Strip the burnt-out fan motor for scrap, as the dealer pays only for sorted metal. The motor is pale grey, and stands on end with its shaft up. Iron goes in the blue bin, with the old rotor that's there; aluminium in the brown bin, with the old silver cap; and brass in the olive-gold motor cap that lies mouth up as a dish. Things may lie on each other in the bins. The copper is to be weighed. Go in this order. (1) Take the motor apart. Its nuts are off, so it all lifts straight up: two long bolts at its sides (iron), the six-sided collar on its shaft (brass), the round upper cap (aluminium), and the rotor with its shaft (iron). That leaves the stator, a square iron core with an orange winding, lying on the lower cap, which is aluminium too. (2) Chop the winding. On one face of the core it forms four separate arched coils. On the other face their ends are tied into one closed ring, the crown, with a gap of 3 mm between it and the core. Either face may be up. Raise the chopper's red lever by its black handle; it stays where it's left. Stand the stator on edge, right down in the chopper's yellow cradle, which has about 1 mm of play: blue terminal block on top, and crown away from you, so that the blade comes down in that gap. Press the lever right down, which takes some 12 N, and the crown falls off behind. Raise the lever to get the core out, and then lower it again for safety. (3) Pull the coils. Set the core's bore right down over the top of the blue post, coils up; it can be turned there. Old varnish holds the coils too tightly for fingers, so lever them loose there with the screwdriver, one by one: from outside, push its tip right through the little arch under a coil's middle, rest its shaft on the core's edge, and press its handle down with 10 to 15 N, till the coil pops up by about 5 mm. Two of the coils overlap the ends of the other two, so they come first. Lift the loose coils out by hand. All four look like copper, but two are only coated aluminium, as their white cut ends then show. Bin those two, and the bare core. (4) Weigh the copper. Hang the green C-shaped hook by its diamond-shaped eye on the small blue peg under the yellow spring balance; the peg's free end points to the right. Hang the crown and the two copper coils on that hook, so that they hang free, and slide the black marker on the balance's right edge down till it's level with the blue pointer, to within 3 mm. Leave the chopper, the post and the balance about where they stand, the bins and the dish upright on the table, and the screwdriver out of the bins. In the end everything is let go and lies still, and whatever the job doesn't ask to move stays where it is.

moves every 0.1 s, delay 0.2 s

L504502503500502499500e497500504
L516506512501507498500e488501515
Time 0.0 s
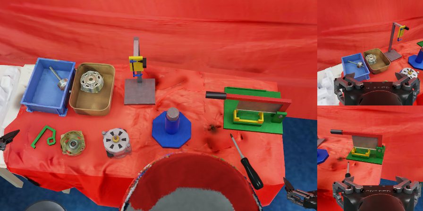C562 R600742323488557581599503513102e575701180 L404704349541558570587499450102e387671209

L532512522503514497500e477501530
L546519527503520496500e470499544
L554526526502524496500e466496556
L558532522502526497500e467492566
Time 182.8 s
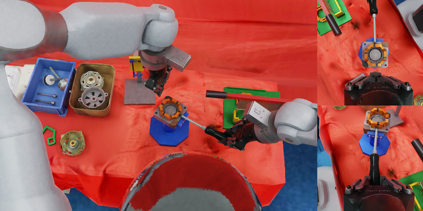C562 R547747351457587524545497589022e632622291 L503731379505600498444501417000e436608339

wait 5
R496499502
R494500504499500499490
R494505504502500503490
R495509504505500507490
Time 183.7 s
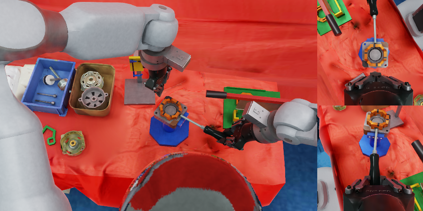C562 R545747352457587524544498590022e633623292 L503731379505600498444501417000e436608339

R498514500505501510490
R498514501506500510490
R497514501506501511490
R496514502506501511490
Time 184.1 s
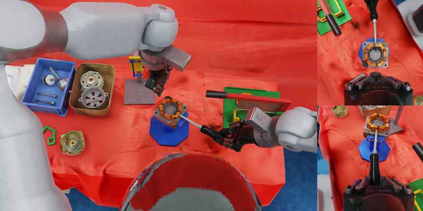C562 R543751354446579531544495590022e635629291 L503731379505600498444501417000e436608339

R497514502506501511490
R497514502506501511490
R497513502505500510490
R498512502504500507490
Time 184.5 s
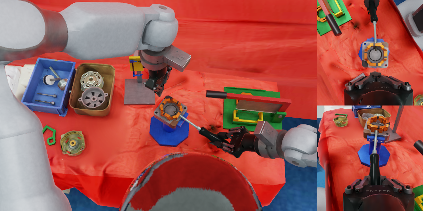C562 R541756355434565538545494589022e638639290 L503731379505600498444501417000e436608339

R499511501503501506490
R501508500501501503490
R501508500501501502490
R501508501502500503490
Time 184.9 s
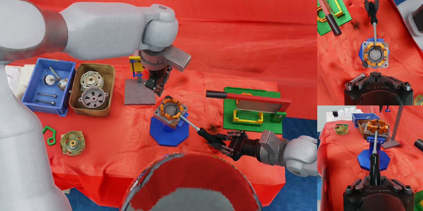C562 R539758356428556541546493589022e638645291 L503731379505600498444501417000e436608339

R500509501502500503490
R500510501502501503490
R500510500501501503490
R502508499
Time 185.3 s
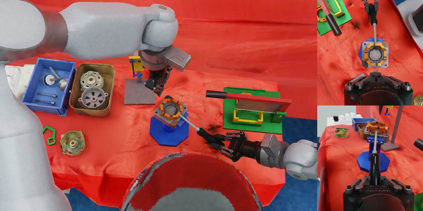C562 R538760356425550544546492588022e638649292 L503731379505600498444501417000e436608339

R502506499
R503505499
R503504499
R503504499
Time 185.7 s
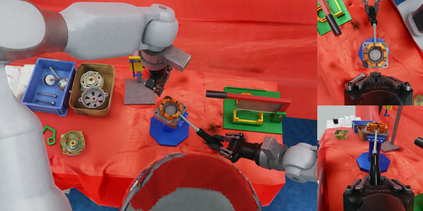C562 R538761356424548544547493588022e638651293 L503731379505600498444501417000e436608339

R503504499
R503504499
R503504499
R503504499
R502504499
R502503499
R501502499
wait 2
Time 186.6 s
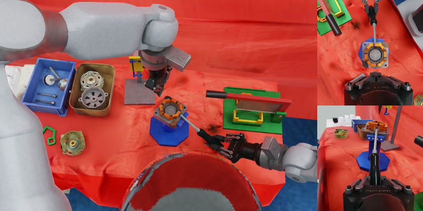C562 R539762356425549544547493588022e638651293 L503731379505600498444501417000e436608339

hold
R504497496498500496490 L513504505498500497500
R509493493495500492490 L526508511497500495500
R509486494494499491490 L528511513497499496500
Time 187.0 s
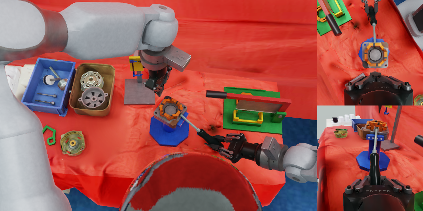C562 R540763356427552543547493588022e638649292 L505732379506600497444501417000e437610340

R507483495495499491490 L527510513497499496500
R508481495495500491490 L516513508498500497500
R508480493494500491490 L505517505
R507479494495499491490 L500519501e497518507
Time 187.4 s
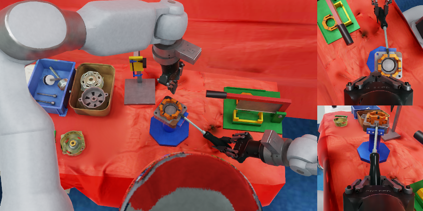C562 R546759352436568537546495589022e639640288 L515736384512599493444501417000e442616344

R506478494495499491490 L499520500e496518507
R508476493495500491490 L494513499
R508473491494500490490 L489507501
R509472489494501489490 L485504501
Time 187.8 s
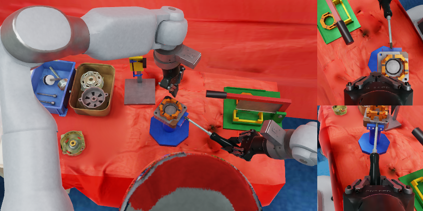C562 R552754349449580530546497589022e639630283 L515743384512599493444500417000e441621346

R508470490494500489490 L484502499
R502480494497499495490 L483501497
R496490502 L482501494
R495497501e495492504 L483502490
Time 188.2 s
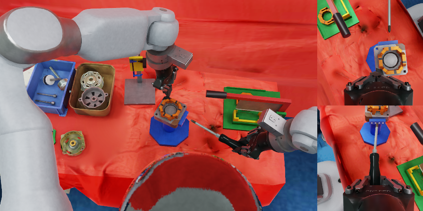C562 R557745344462590522547498588022e637621281 L509743385512599493445501417000e437621345

R495497501e494490505 L485502488
R496496501 L487502486
R496496502 L488502484
R495496502 L490502482
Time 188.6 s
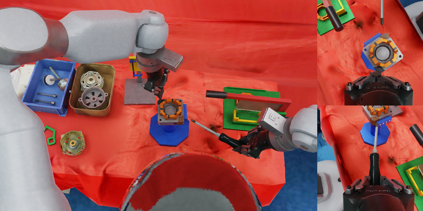C562 R557745344462590522547498588022e636618281 L503743382512599494445501417000e432620343

R495496502 L492501481
R495496502 L495501480
R495496502e496493503 L497501479
R495496502e495493503 L499501479
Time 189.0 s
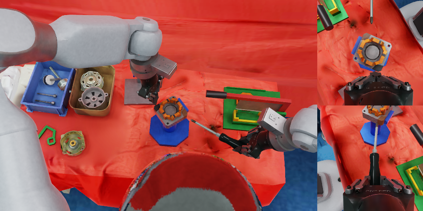C562 R557745344462590522547498588022e635617282 L499744376512599493445501416000e428618342

R498497501 L500501479
R498497500 L503501480
R497498500 L505500480
R497498500 L508500481
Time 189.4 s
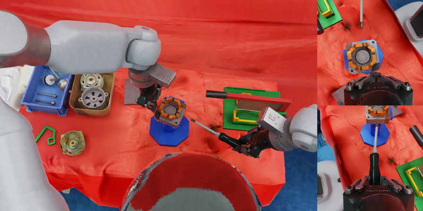C562 R557745344461589523547498588022e634616282 L499744369511599493445501417000e426617340

R497498501 L510500483
R497498501 L513500486
R497498501 L514499487
R497498501 L516500490
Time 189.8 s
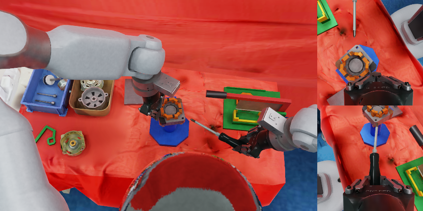C562 R556745344461589523547498588022e634616282 L502744363511599493445500417000e426616340

R497498501 L516500492
R497498500e497495502 L515501494e517493501
R498499500e497495502 L513501497e517491500
L509499501
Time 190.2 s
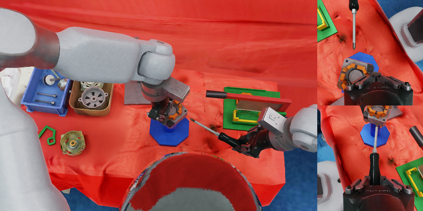C562 R556744344460589523546498589022e634616282 L509744359512599492445500417000e430616341

L508499502
L501494503
L495490503
L494485502e498483491
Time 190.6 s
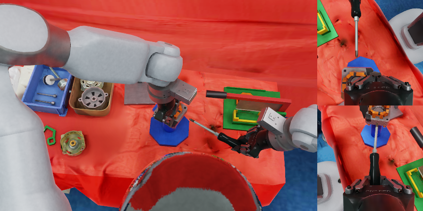C562 R556744344461589523546498589022e634615283 L511743359512599492444500417000e434613341

L497484499e501482490
L498485500
L498489499
L499491499
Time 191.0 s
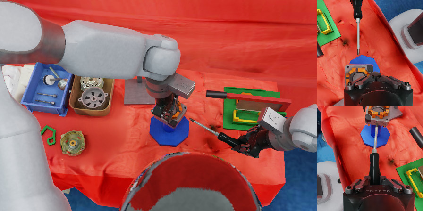C562 R556744344461589523546498589022e634615283 L510737360512599493444501417000e434608338

L500492499
L500494499
L499495498e502491495
L499495498e503491495
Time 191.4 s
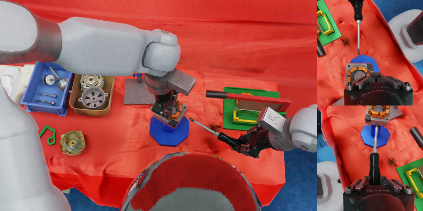C562 R556744344461589523546498589022e634615283 L509734360512599493445501417000e433606337

L499495500
L499496499
L499497499
hold
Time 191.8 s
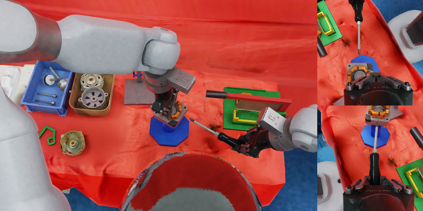C562 R556744344461589523546498589022e634615283 L509732360512599493445501417000e434604336

hold
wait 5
R495500504499500497490
R490500507498500495490
R491500506498499497490
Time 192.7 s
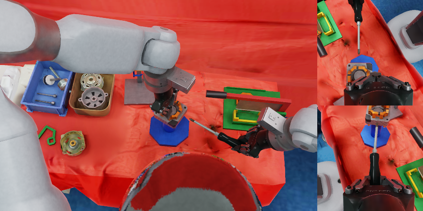C562 R555744345462590522547498588022e632614284 L509731360512599493444500417000e434604335

R494502505
R495503505e493497510
R497502503e493496507
R498502503501500500490
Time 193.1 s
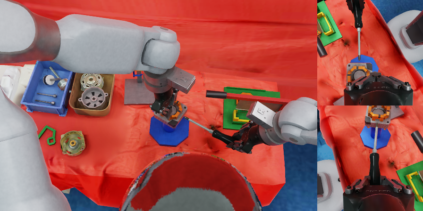C562 R551744347464591521546498589022e629613290 L509731360512599493444500417000e434604335

R497503503
R495503502
R496504502500500501490
R498505503501500502490
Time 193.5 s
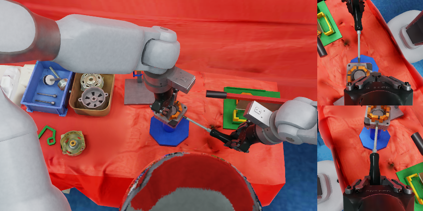C562 R550745348464591521546498589022e627613292 L509731360512599493444500417000e434604335

R500504502
R502502501
hold
hold
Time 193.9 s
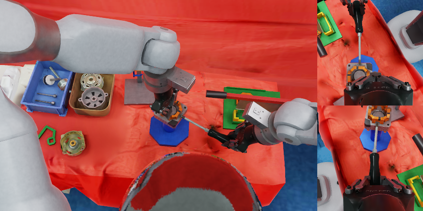C562 R549746348463590522546498589022e627614293 L509731360512599493444500417000e434604335

hold
R501503500
R500504500
R500503500
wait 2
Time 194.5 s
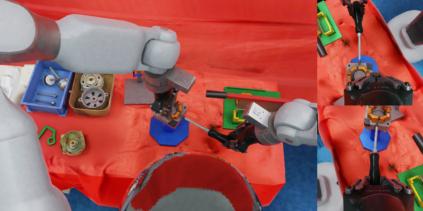C562 R549747348462590522546498589022e627614293 L509731360512599493444500417000e434604335

hold
R499501502
R496500503
R493500504
R492500505
R492500506
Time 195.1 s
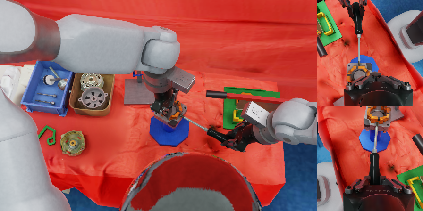C562 R548747350463590522546497589022e626615295 L509731360512599493444500417000e434604335

R491500506
R493505504503500505490
R494510503505500509490
R497514500505501510490
